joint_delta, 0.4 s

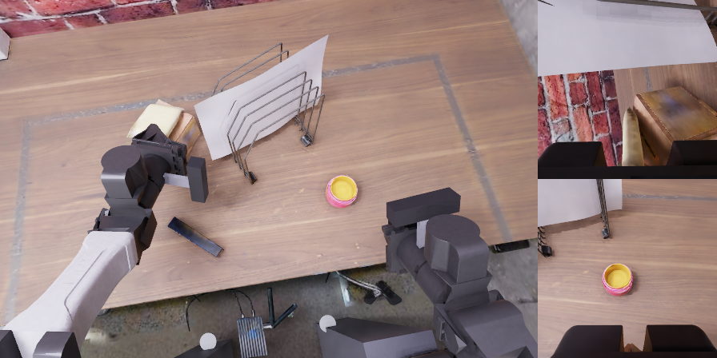R joints 2 50 40 -34 -1 -1, 247 -238 136, 73 5 -69, 7 -100 0, 0. L joints -11 108 61 22 8 93, 533 164 129, 86 -32 -41, -39 13 -91, 16. Camera 166 -21 773, 33 -4 -94, -17 -99 -2

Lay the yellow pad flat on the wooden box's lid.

R500500502498500500500 L490532519525492498488
